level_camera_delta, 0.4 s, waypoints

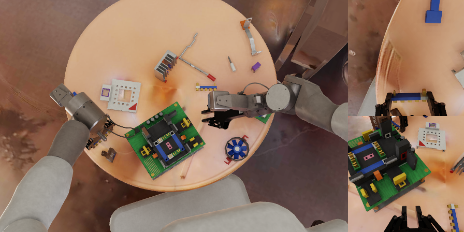R 90 1239 290, -71 71 -2, -2 0 100, 16. L -211 1290 243, 0 100 1, 70 0 72, 63. Camera 1304, 0 97 23, 100 0 0

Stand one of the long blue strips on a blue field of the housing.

R491450500496507505507 L500490500500499500487
